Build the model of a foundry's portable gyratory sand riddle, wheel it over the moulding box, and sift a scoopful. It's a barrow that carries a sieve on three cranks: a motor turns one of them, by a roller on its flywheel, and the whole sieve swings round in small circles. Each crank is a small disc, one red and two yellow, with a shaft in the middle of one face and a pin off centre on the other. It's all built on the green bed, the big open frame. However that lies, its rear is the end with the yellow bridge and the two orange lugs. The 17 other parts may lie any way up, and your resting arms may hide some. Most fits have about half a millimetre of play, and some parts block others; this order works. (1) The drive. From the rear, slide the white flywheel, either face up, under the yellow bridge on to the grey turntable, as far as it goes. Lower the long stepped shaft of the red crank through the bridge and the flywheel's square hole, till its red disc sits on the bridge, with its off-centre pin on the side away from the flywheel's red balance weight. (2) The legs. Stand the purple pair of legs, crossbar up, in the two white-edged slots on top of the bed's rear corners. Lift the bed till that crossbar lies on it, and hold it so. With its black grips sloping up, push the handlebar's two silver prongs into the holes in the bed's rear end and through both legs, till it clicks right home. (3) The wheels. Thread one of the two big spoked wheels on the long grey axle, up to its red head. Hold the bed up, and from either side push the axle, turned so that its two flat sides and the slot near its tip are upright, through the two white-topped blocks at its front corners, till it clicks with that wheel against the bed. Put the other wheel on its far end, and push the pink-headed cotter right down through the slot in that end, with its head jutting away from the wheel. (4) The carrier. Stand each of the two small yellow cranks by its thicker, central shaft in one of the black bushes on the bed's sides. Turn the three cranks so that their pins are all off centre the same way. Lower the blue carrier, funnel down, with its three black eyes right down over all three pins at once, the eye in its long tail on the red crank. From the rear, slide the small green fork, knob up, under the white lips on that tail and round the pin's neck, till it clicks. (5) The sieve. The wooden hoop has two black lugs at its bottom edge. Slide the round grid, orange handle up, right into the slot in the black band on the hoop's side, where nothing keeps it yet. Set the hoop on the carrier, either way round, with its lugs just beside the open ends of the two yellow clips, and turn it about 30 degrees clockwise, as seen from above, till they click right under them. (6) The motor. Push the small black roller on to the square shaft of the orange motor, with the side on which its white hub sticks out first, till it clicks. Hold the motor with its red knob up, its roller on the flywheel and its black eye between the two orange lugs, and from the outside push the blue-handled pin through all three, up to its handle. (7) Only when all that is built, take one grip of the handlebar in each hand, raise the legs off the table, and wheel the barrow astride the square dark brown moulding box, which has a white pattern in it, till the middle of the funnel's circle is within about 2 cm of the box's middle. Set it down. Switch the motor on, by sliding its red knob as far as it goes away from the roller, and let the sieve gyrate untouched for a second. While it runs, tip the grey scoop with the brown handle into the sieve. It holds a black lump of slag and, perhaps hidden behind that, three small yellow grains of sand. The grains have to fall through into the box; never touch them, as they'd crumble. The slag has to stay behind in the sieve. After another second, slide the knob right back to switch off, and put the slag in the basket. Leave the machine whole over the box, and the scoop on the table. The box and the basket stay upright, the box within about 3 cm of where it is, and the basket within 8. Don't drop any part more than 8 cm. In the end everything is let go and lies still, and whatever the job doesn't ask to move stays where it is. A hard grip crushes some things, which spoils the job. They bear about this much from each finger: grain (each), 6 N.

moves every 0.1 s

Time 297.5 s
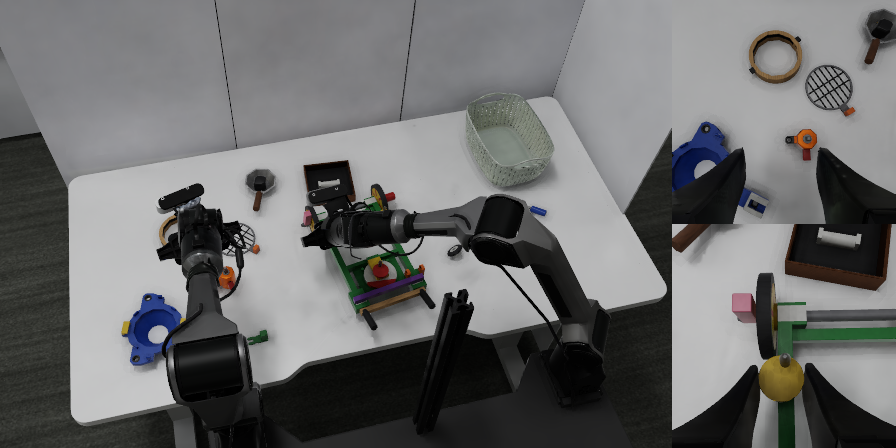C555 R494794453475580554593503538028 L437762424480587544591500542046

R501509499
R501508499
R501507498
R501507499
R501507499
R501507498
R501507499
R501506499
R501506499
R501506499
R500505498
R499505497
R499508497499500498490
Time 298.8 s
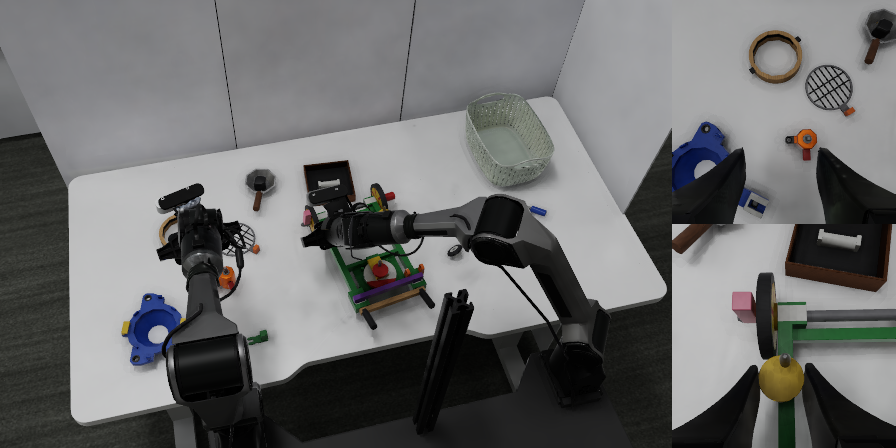C555 R494794454475580555593503538028 L437762424480587544591500542046

R500510497499500497490
R501510497
R501509497
R501509496
R501509496
R501509496
R501509496
R501509496
R501509496
R501507497
R501504498
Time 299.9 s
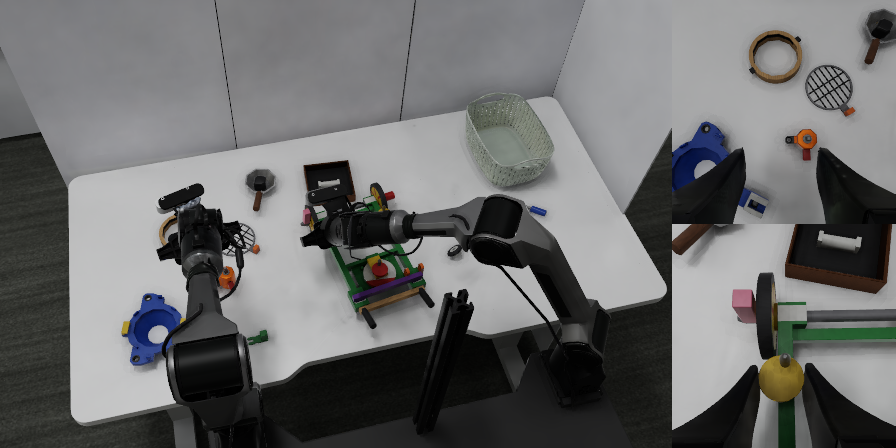C555 R494794454475580555592502538028 L437762424480587544591500542046

R501502499
R503502500
R504503500
R503503498
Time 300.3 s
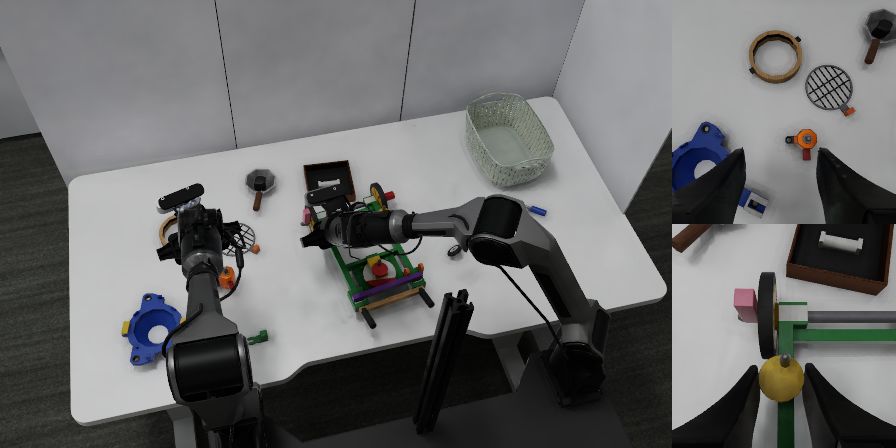C555 R494794454476580555592501539028 L437762424480587544591500542046

R503503495
R502503496
R502503498
R502503497
R502503498
R502503498
R502502498
R502503498
R502503498
R502502498
R502502498
R502506498
R502509497
R502510497
R502509497
R502509497
R502509497
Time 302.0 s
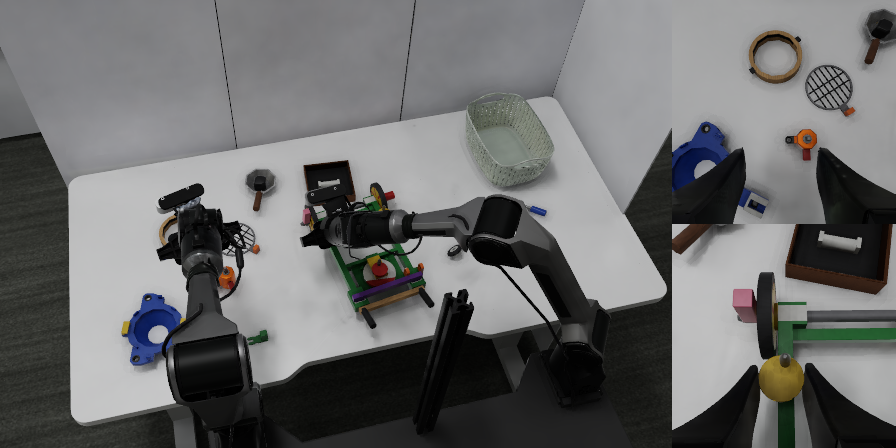C555 R494794454476580555592502538028 L437762424480587544591500542046

R502509497
R502509497
R502509497
R502509497
R502509497
R502509497498501499520
R502509497498501499520
R503504494498501499515
R502487492
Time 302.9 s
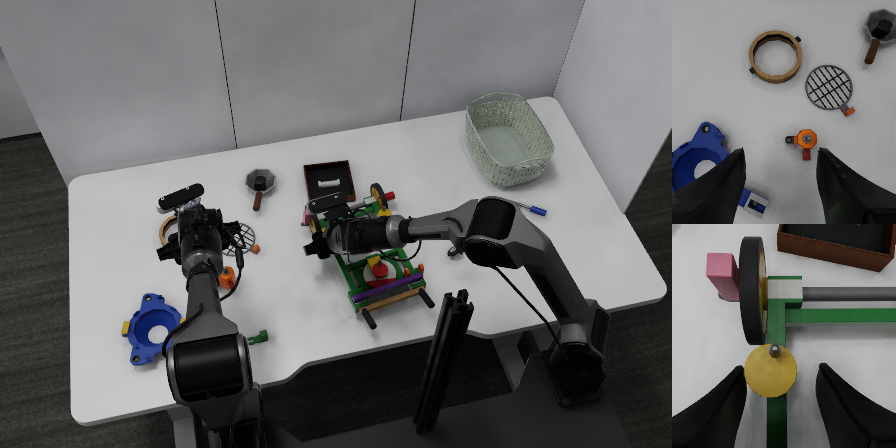C555 R496801453480582553593498538046 L437762424480587544591500542046

R501466488501500503500
R503454482502500503500
R501458487502500504500
R501468494502500503500
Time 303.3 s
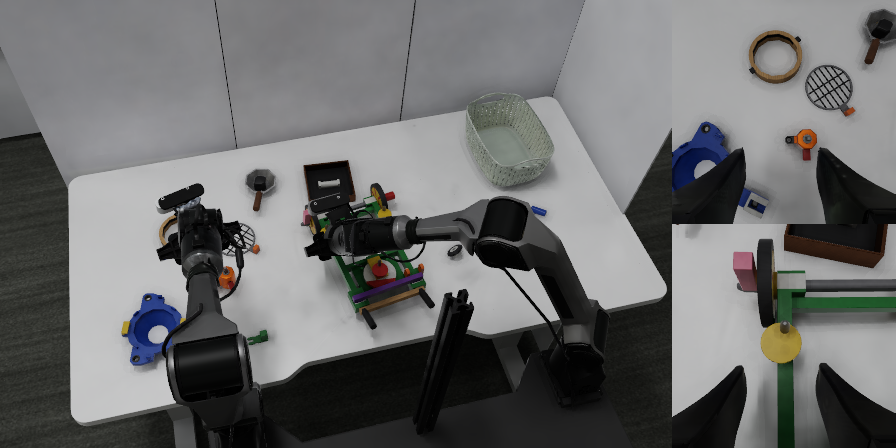C555 R496794448478582552592500538046 L437762424480587544591500542046

R500478500
R501482501
R500482502
R500482502
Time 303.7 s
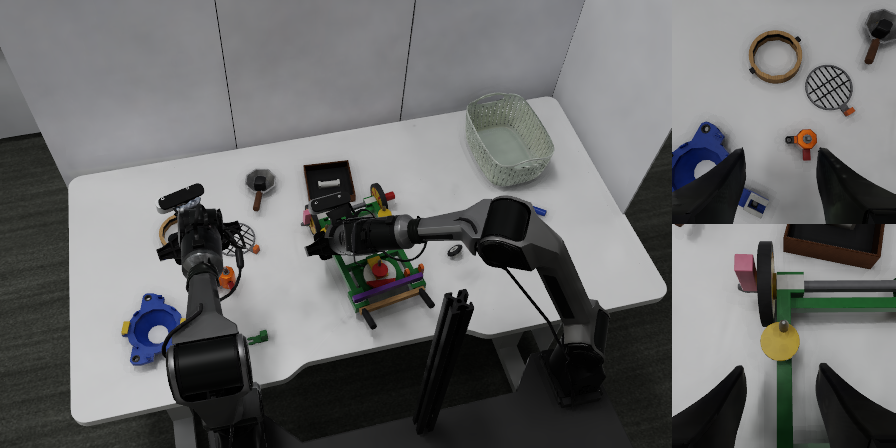C555 R497793447478582553592500538046 L437762424480587544591500542046

R499484501
R499489501
R498494500
R498497500
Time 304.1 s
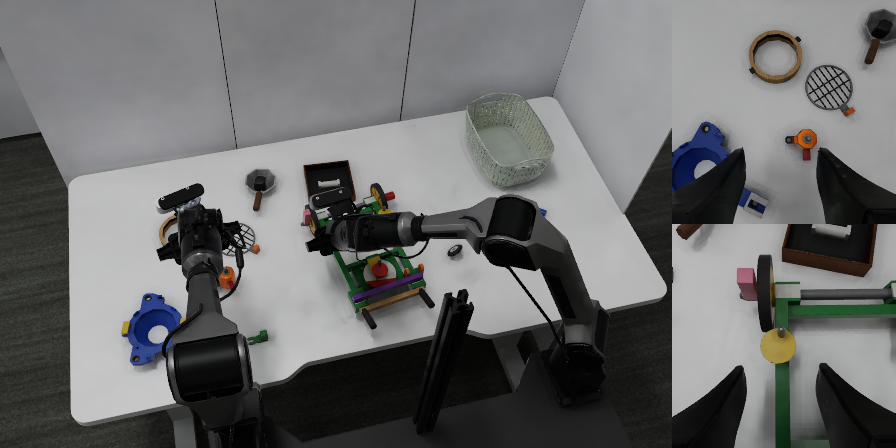C555 R497790448478582553593501538046 L437762424480587544591500542046

R498498500
R498498500
R498498501
R499499500
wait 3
L493513496498493498500
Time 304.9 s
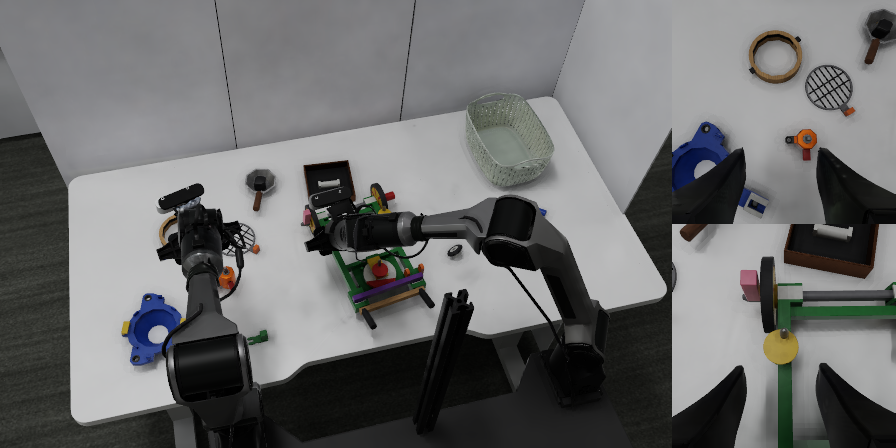C555 R496789448477581553593501538046 L436762424480587544591500542046

L486525491496486496500
L481534488494480495500
L479538486493478494500
L477538486493478495495
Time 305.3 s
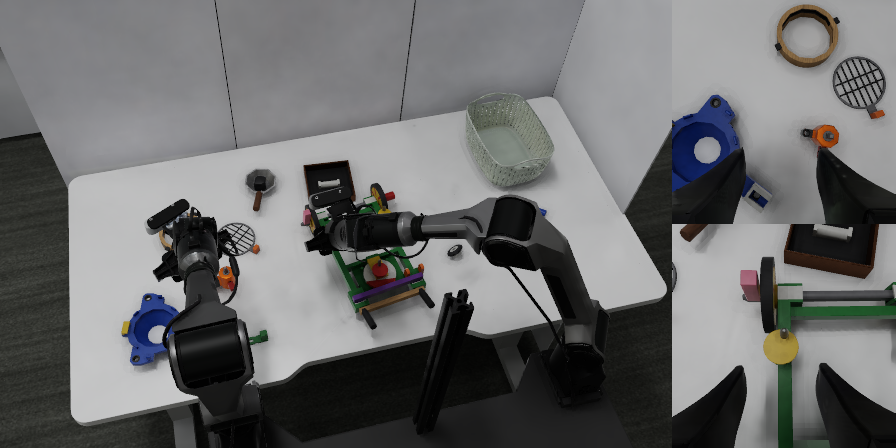C555 R496789448477581553593501538046 L431772420477591534580497560045

L477538486493478495495
L479536488493480495500
L482531489494483496500
L485526491495486496500
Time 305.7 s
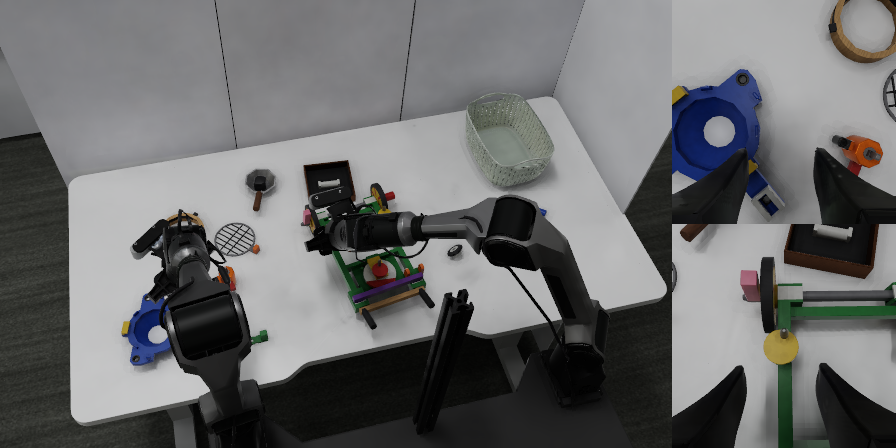C555 R496789448477581553593501538046 L425782416476594524565497576042

L490517494497491498500
L492514494497493499500
L492514494497493499500
L492514494497494499500
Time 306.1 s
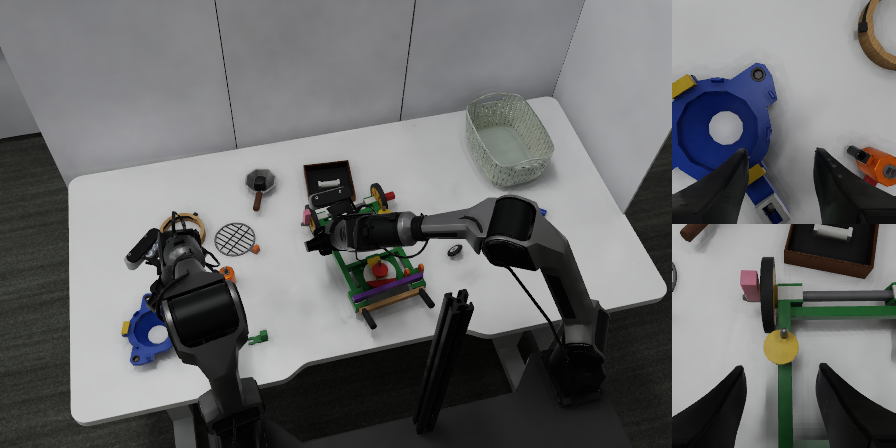C555 R496789448477581553593501538046 L422787414477595519556498583042

L493513495497495499500
L494511495497496499500
L494511495497496499500
L494510495497496499500
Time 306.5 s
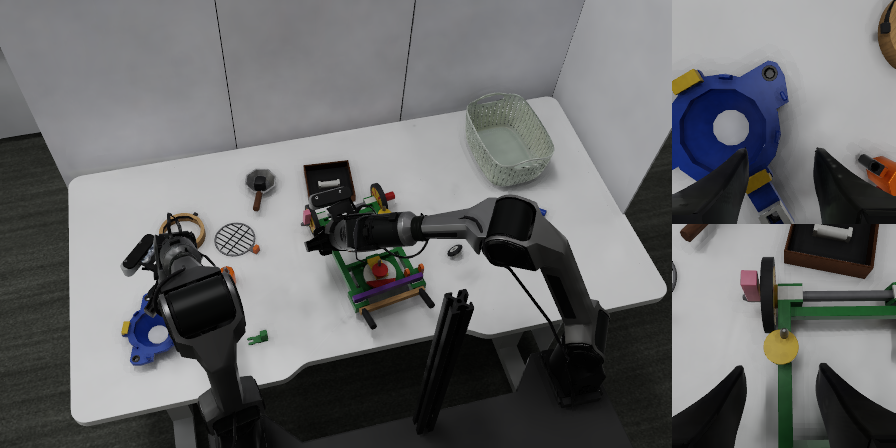C555 R496789448477581553593501538046 L421790413477596516552498586042

L495510496497495499500
L496508496498497499500
L497505498
L498503499
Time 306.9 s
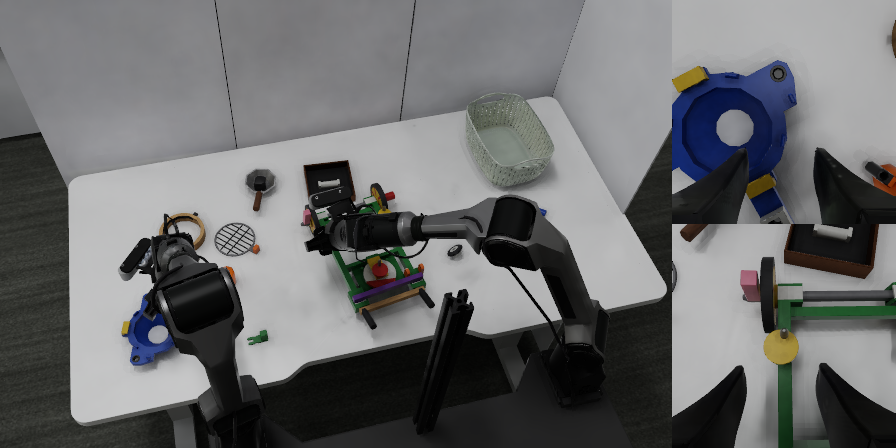C555 R496789448477581553593501538046 L420792412478596514549499587042

L500503498
L500503498
L500503498
L500503499
L500502499
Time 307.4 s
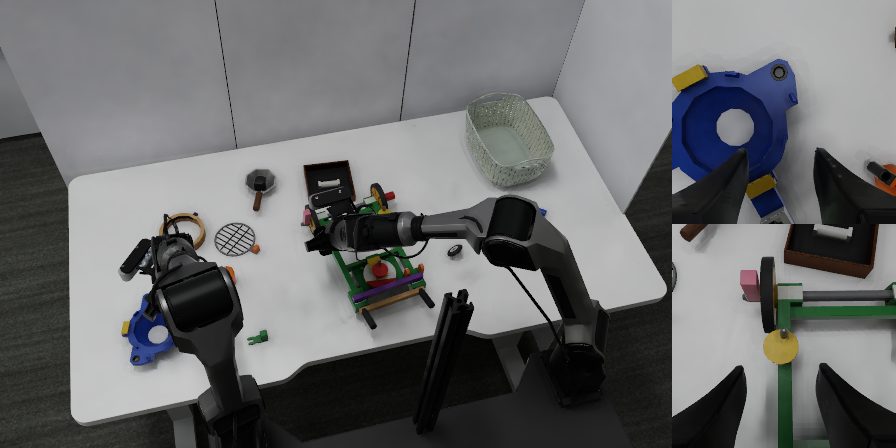C555 R496789448477581553593501538046 L420792412478597513548499587042

hold
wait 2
L496511501499500501500
L493521503498500502500
L492526504
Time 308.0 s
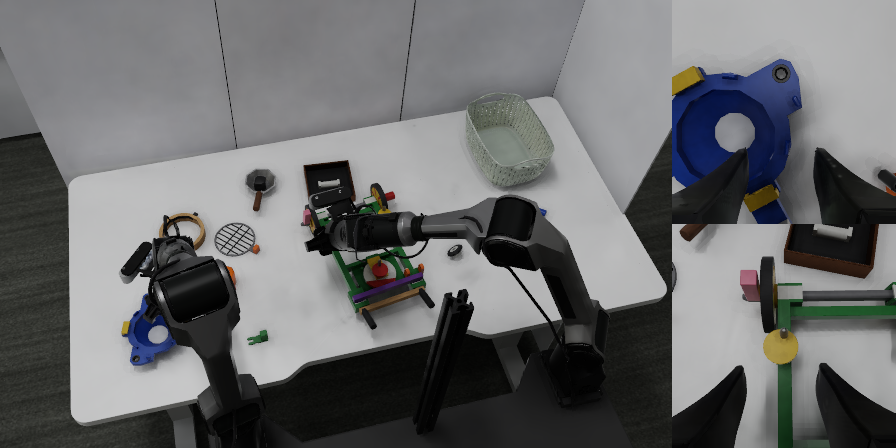C555 R496789448477581553593501538046 L418797412477597511549502587042

L493525504
L494519504
L495514503
L496509502
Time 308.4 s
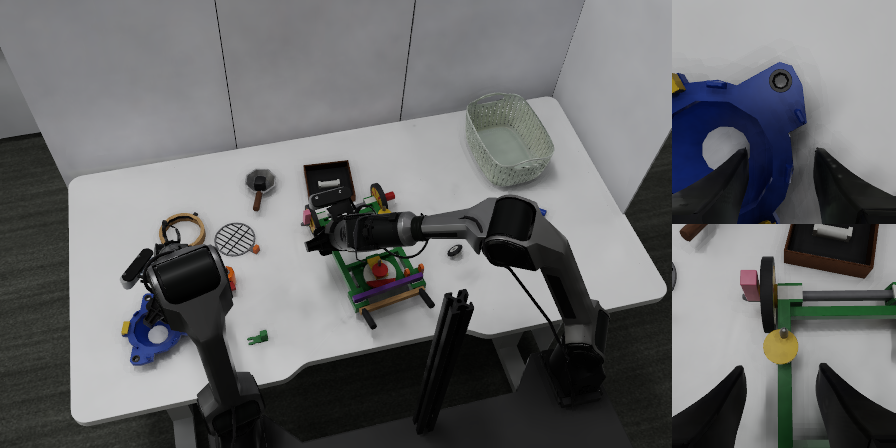C555 R496789448477581553593501538046 L417803413476597511549502587042

L497507501
L499504500
hold
hold
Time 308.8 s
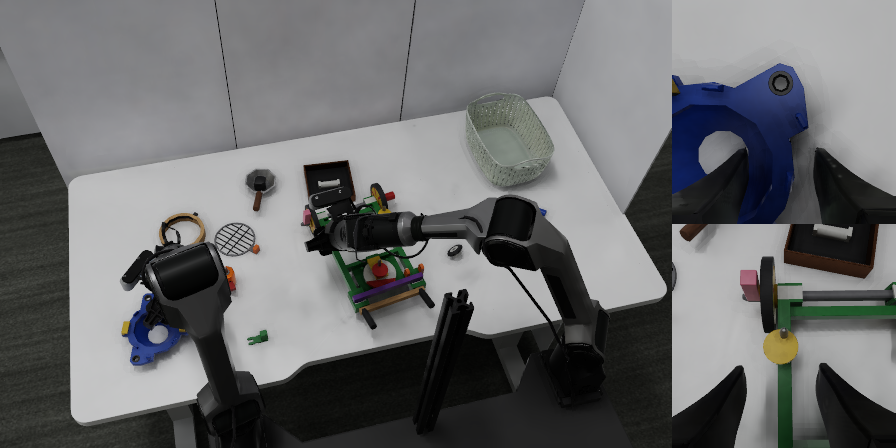C555 R496789448477581553593501538046 L416805413476596511549502587042

hold
hold
hold
hold
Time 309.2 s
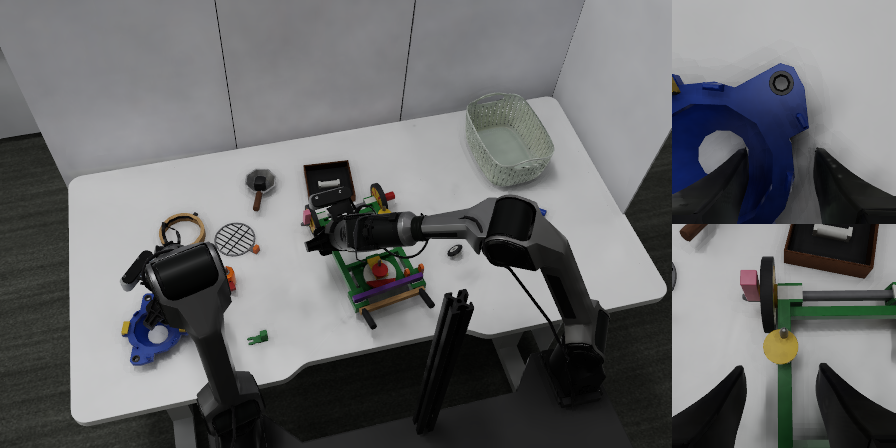C555 R496789448477581553593501538046 L416805413476596511549502587042

L500500500500500500492
L499500500500500500492
hold
hold
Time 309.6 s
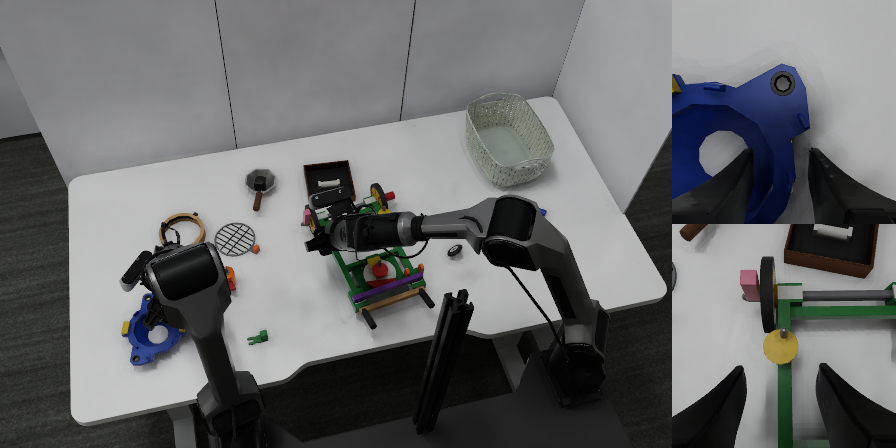C555 R496789448477581553593501538046 L416805413476596511549502587035

hold
hold
L500500501500500500465
L500500501500500500465
L500500501500500500481
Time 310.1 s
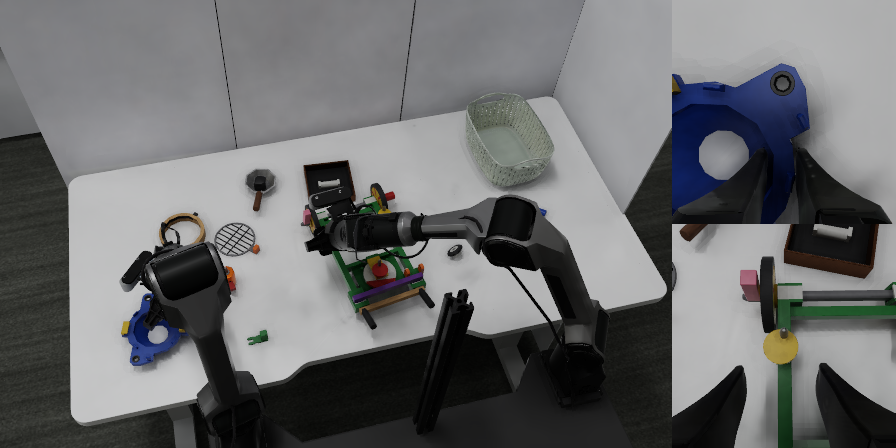C555 R496789448477581553593501538046 L416805413476597511548502587017

L500500501500500500483
L500500501500500500483
L500500501500500500483
L500491501
L500482501
L500475500
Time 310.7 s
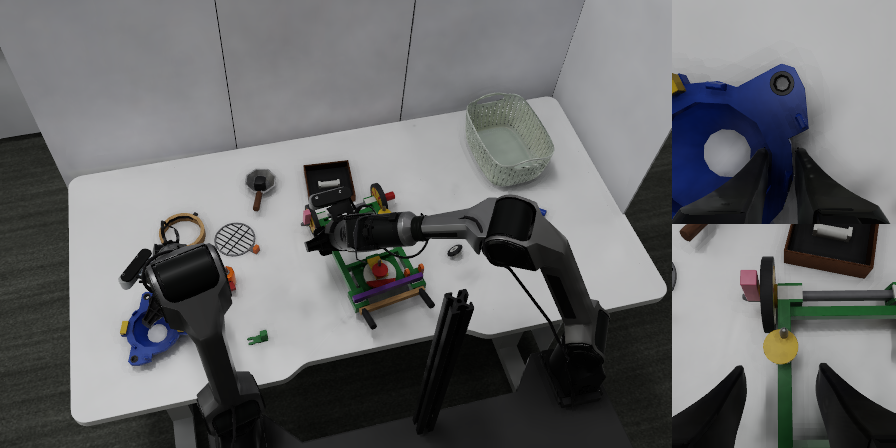C555 R496789448477581553593501538046 L416803413476596511549502587015

L501471501501500500485
L501479501501499499486
L501487500500499499486
L501493500500499500486
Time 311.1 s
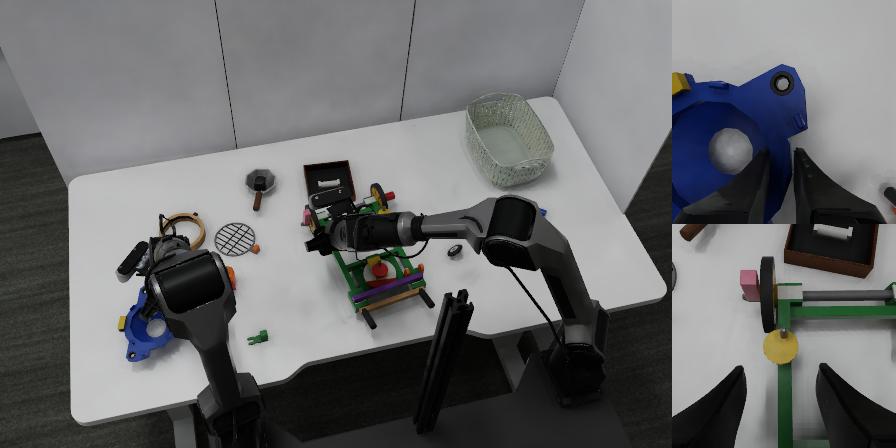C555 R496789448477581553593501538046 L416798413477597511549502587014

L500494500
L500494501
L499494501
L499495501
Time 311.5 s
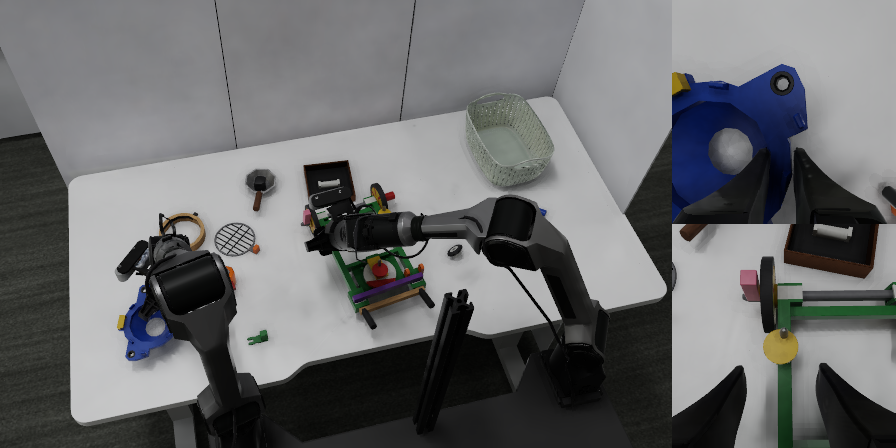C555 R496789448477581553593501538046 L416797414476596511549502587014

L500497500
hold
hold
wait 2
R514496504500502500500 L500487500
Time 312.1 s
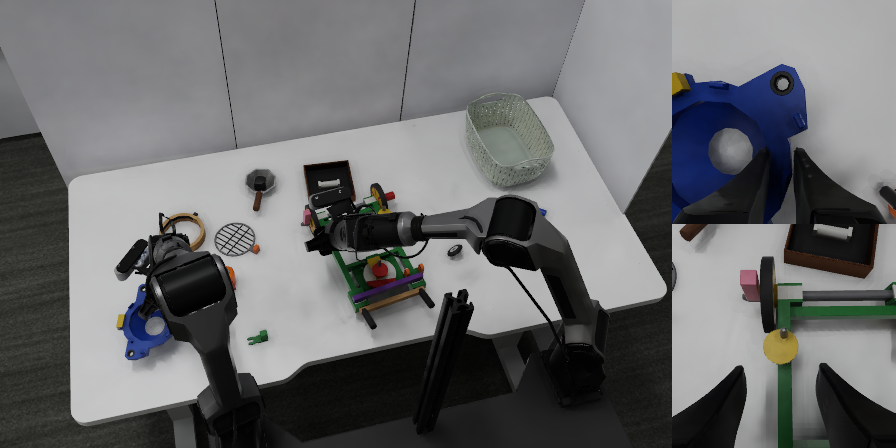C555 R497789447477581553593501538046 L416796414476596511549502587014

R528492508499503500500 L501473500
R537489511499505500500 L501463501
R529490512500504500500 L501472501
R528490512499504501500 L509479502500504499490
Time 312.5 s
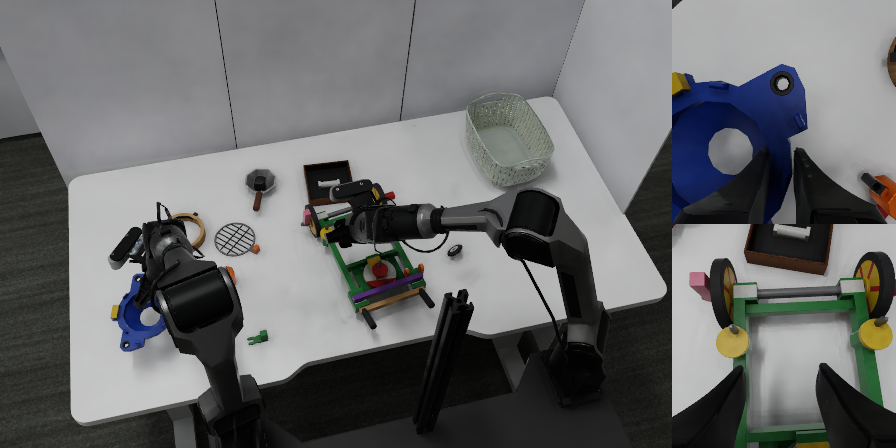C555 R508786450481582554594500533046 L416786414475596511547502588014

R532490512499503501500 L516483504499506499490
R537489512499504500500 L520481508500507500490
R528492510499503500500 L516485507500506500490
R528492509499503501500 L522491509500507501490
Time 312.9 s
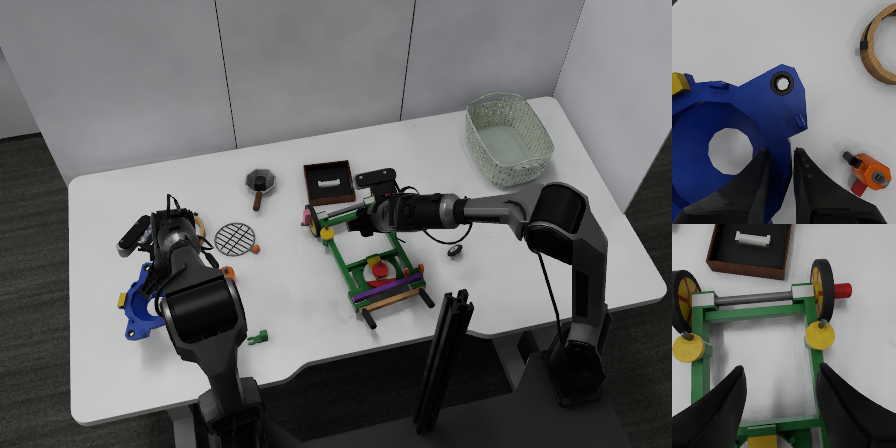C555 R519782453484582554596499529046 L421780416476596513553502585014

R532491509498504501500 L531496512500510501490
R538490511498504501500 L538497515500512501490
R528492509498503501500 L527498511500509502490
R528492509499503500500 L526499511500509502490
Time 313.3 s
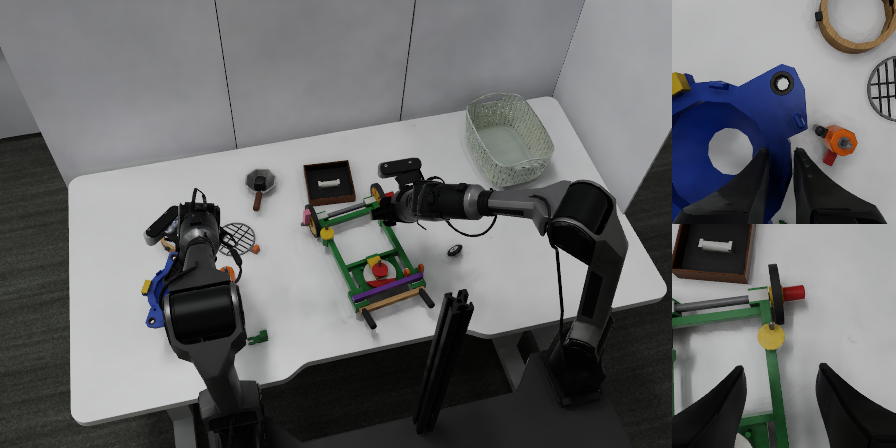C555 R530779456487583554597499525046 L433780420478596516562501578014

R531491509499503500500 L530499513500510502490
R537490510498504500500 L536499516500513502490
R528493509498503501500 L527500512500510502490
R529493509498503501500 L527502512499510502490
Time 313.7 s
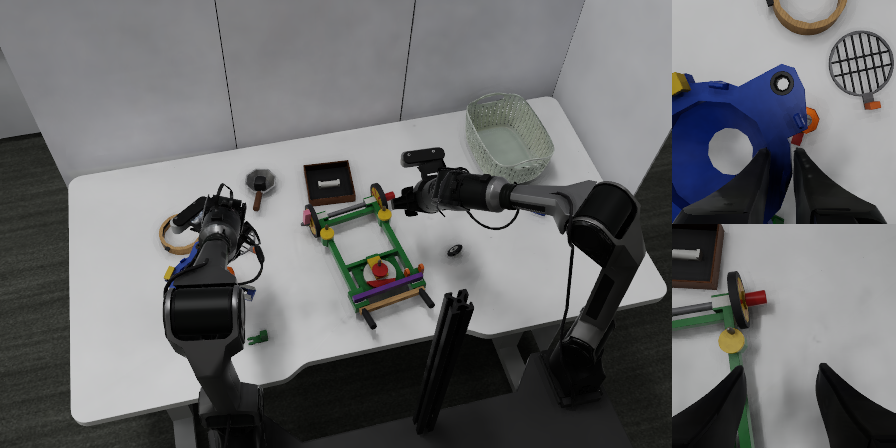C555 R541775459489584554598499521046 L443779424479596520571501570014

R532492509498504500500 L531502513499511503490
R537490511499504500500 L536502515499512503490
R528492508499503501500 L527502512499509502490
R530493508499503500500 L527503512499509502490
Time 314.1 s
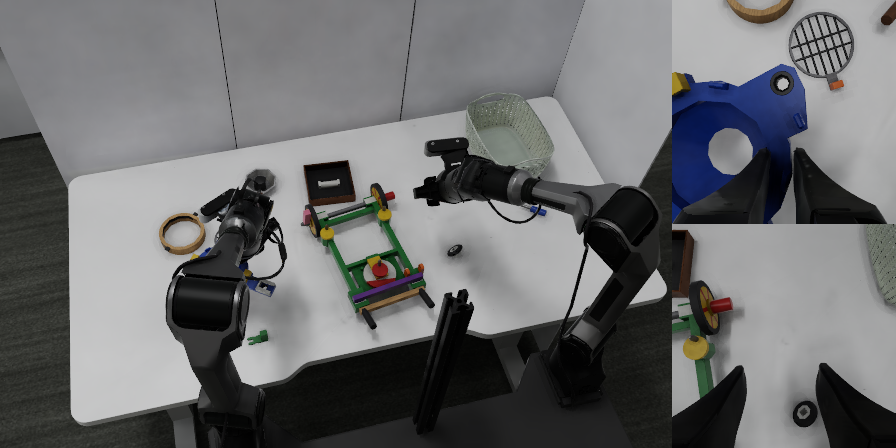C555 R551772462491584553598499518046 L453779428480596522578502563014

R533492509498504500500 L531503513499511503490
R538490511498505500500 L537503515500513503490
R530493508498504500500 L528502512500510503490
R531493507498503500500 L527502512500510503490
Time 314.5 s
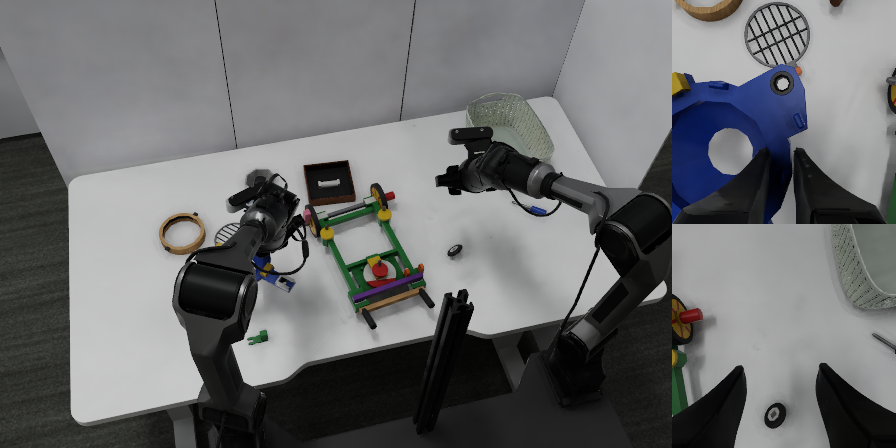C555 R561768465494584553599499513046 L464779432482595524585503553014

R534493507498504499500 L530502513499511503490
R540491509498504499500 L536502515499513503490
R530493507498504500500 L528502512500510502490
R516497504 L529503512500510503490
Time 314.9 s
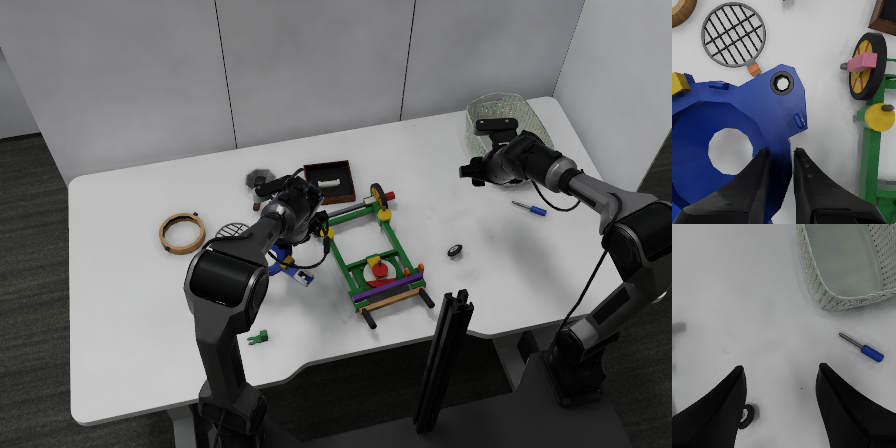C555 R573766468497585552600498509046 L475779437484595526590504544014

R505499502 L532503513500512503490
R501498501 L538503516500514503490
R500498501 L527502511499511503490
R500498502 L528502511499511503490
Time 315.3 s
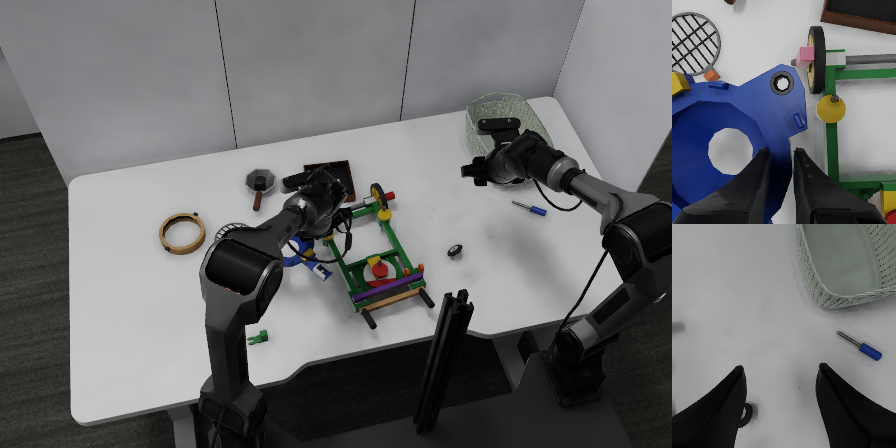C555 R574766468497586551600499508046 L486779441486595528594505532014

R500499502 L531503513499512503490
R500499502 L538503515500514503490
L528503511500511503490
L529503510500511503490
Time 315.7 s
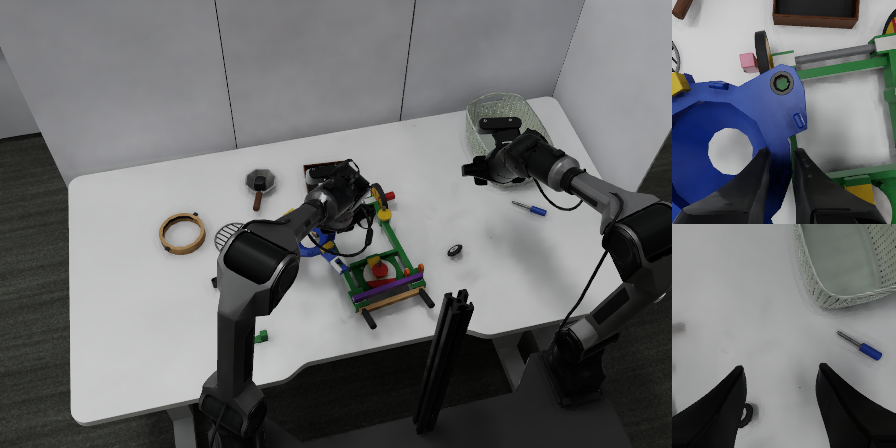C555 R574765468496586551600500508046 L497780446488595530598506521014

L532503512499512503490
L539503515500514503490
L529503511500511503490
L529504509499511502490
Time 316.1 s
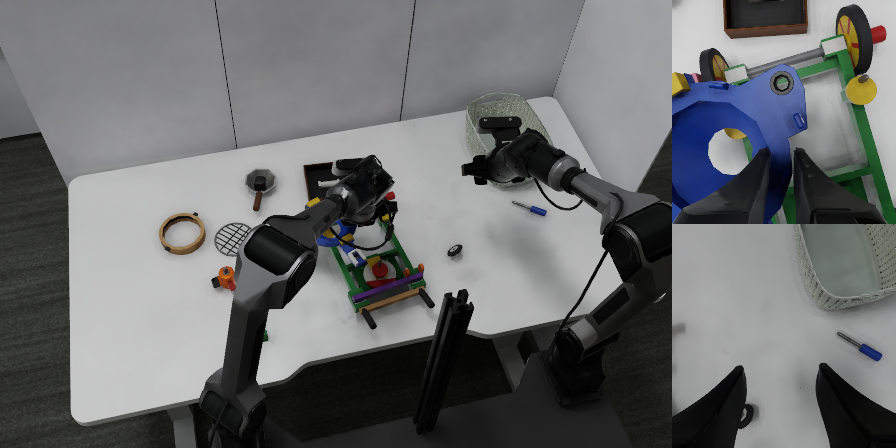C555 R574765468496586551600500508046 L507780450489594531599508510014

L530504510499511502490
L531504510499511502490
L529505508499510502490
L520504505499507502490
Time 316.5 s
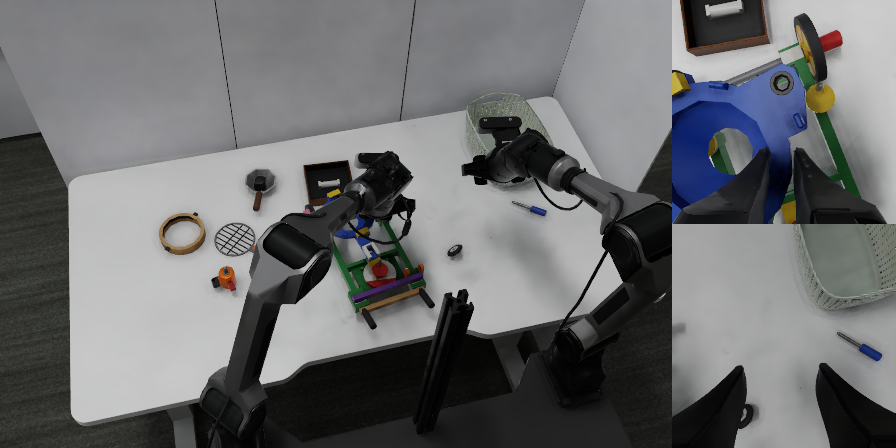C555 R574765468496586551600500508046 L517781454491594532600510499014

L514508503498506502490
L510511501498504502490
L509513501498504502490
L508512500498503502490
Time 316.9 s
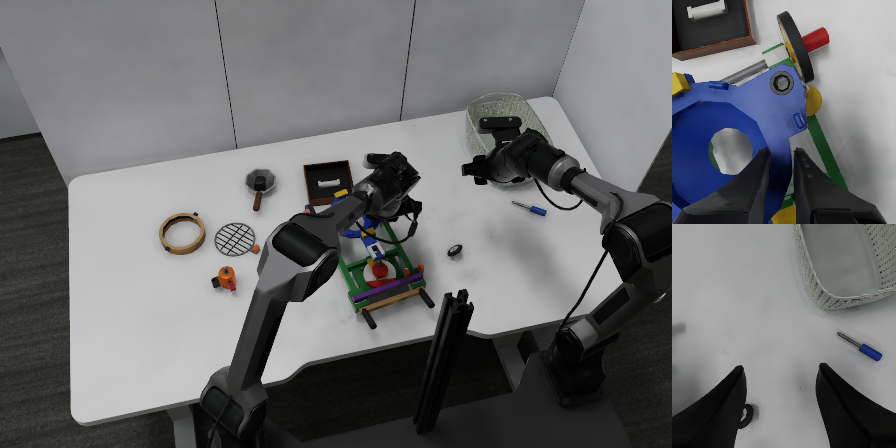C555 R574765468496586551600500508046 L520784455490595531599511496014

L508510501498503502490
L507509501498503502490
L507510500498504502490
L507509499498503502490
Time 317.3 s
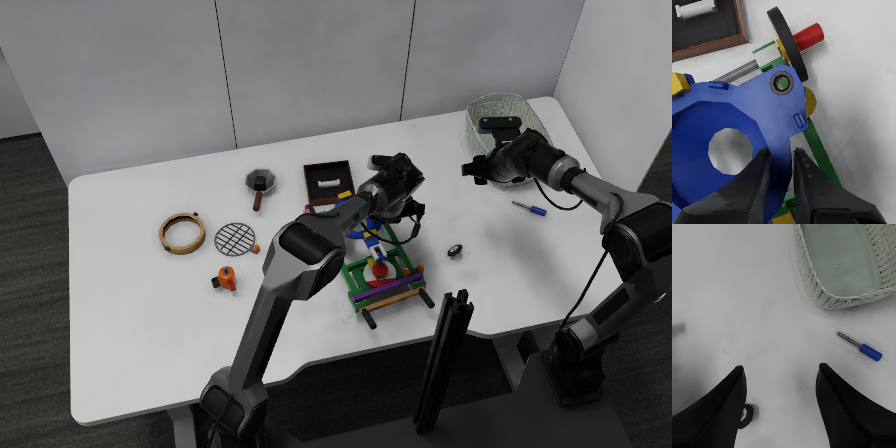C555 R574765468496586551600500508046 L521786456489595529599513494014

L505507499499503501490
L504504499
L503503499
L503503499
L502503498
L502503498
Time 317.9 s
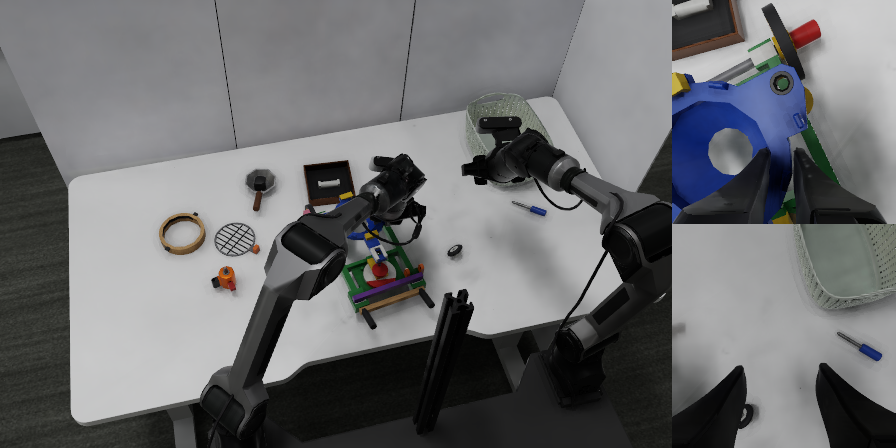C555 R574765468496586551600500508046 L522787456489595529599514493014

L502503498
L501502498
L501502499
hold
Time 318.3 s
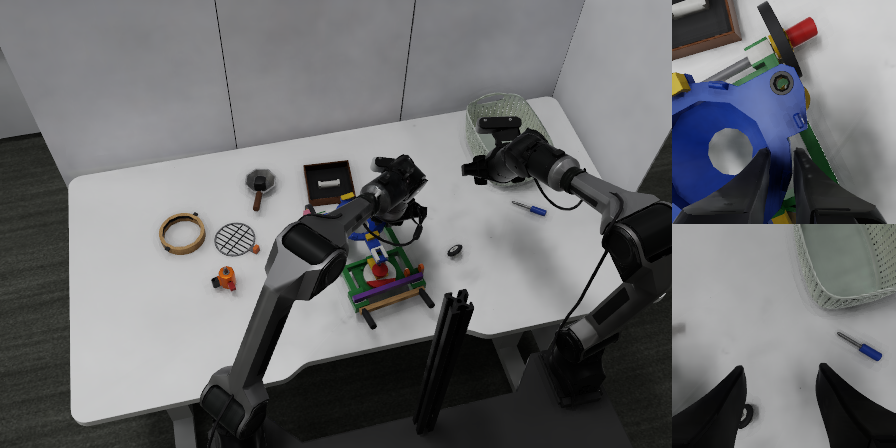C555 R574765468496586551600500508046 L522787455489595529599514492014

hold
hold
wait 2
L500500500504500502490
L501501500508499504490
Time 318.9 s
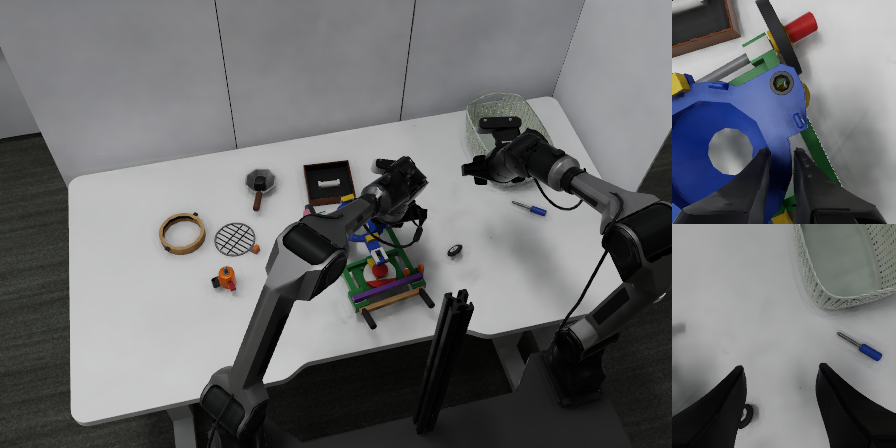C555 R574765468496586551600500508046 L522789454488595529598516491014

L502500501508499503490
L502496505507500501490
L501493506505500500490
L500492506503500499490
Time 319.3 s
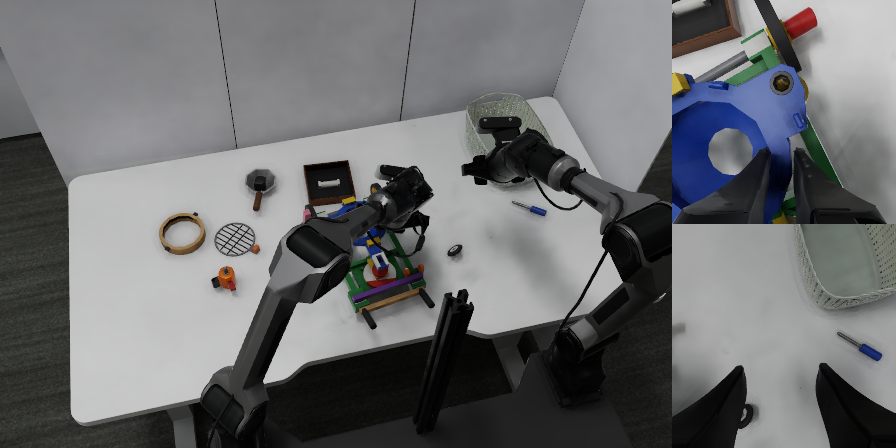C555 R574765468496586551600500508046 L523790454485593532598519492014

L500493505503500499490
L500493505503500499490
L500494505
L499496504
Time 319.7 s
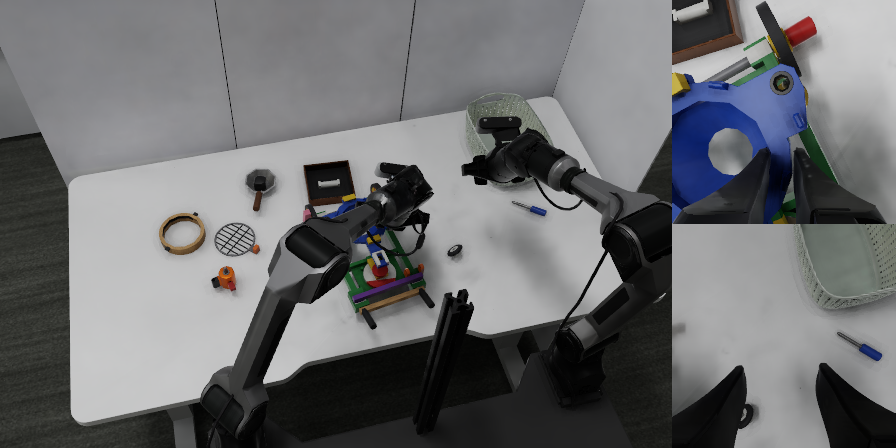C555 R574765468496586551600500508046 L523789455485593534598518492014

L499498502
hold
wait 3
L498501501
L497502502
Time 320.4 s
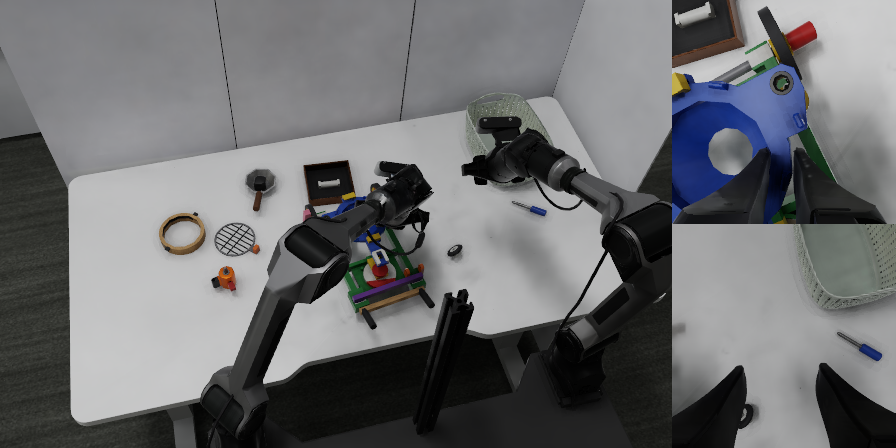C555 R574765468496586551600500508046 L522788455486593535598518493014

L498502501
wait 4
L502501499
L502501499
L503501498
L503502498
L503503498
L503503498
L503504498
L503504498
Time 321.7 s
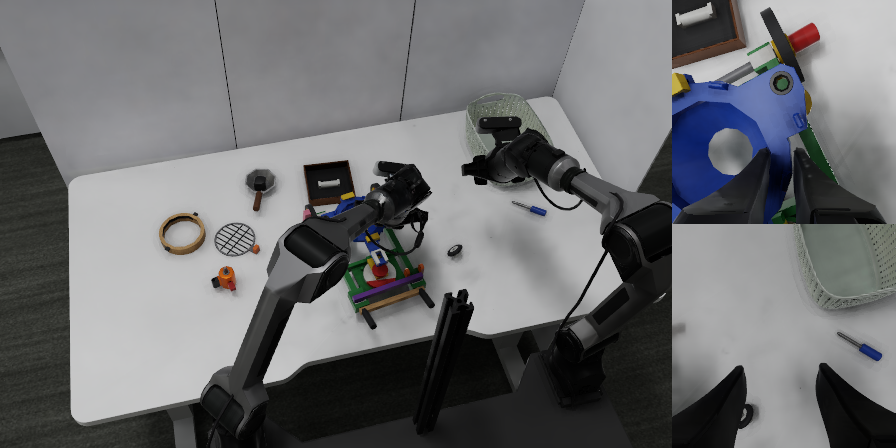C555 R574765468496586551600500508046 L522788455486593535598518493014

L503504498
L503504498
L502504498
L502503498
L501503499
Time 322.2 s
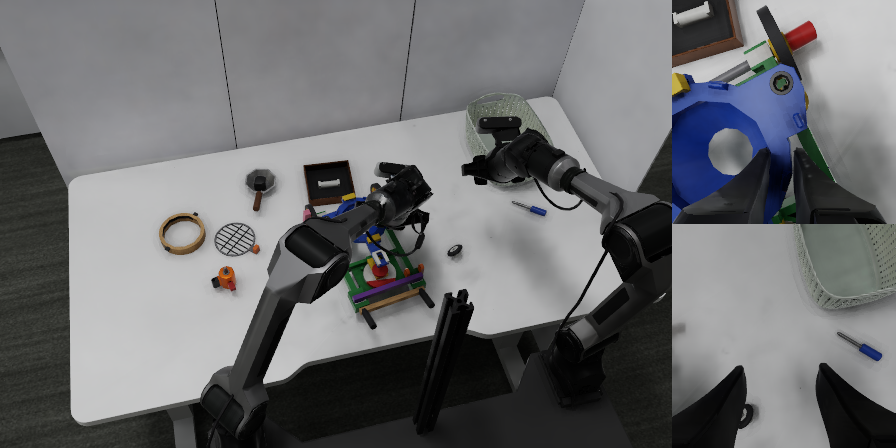C555 R574765468496586551600500508046 L523789455486593535598518493014

L500503500
L500503500
L500504500
L500506500
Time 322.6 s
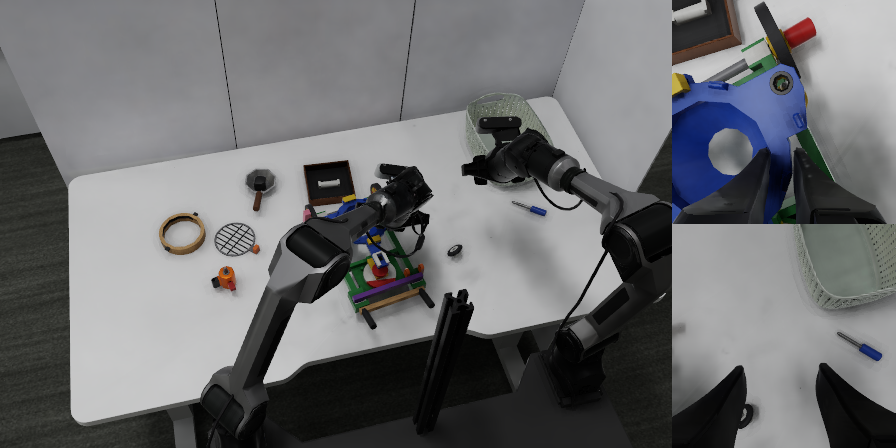C555 R574765468496586551600500508046 L523790455486593535598518493014

L500505500
L500502500
hold
hold
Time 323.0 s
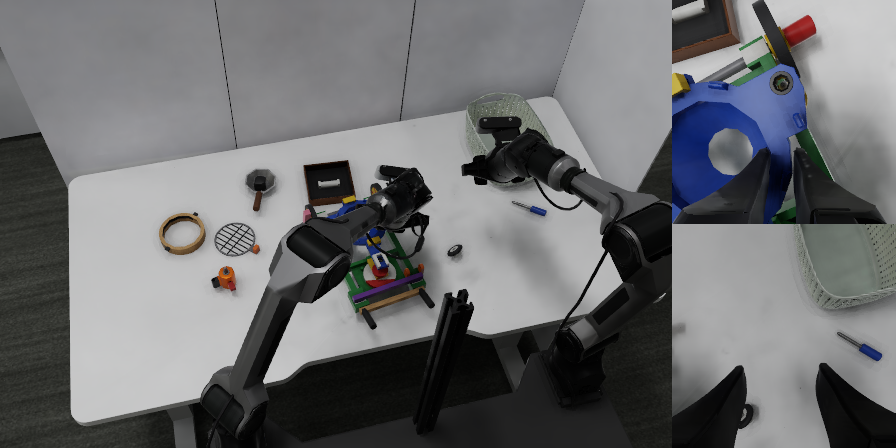C555 R574765468496586551600500508046 L523791455486593535598518493014

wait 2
L499501500
hold
L499501501
L498501501
L498501501
L498502502
L497501501
L497501501
